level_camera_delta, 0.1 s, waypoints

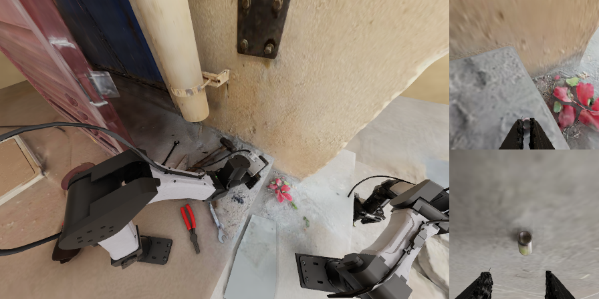R 672 800 84, -16 88 -45, 95 1 -32, 39. L 122 499 245, 75 49 45, 52 0 -85, 7. Camera 849, -4 81 58, 100 5 0

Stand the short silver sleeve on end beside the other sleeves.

R498526493499501501501 L502524501498500503496
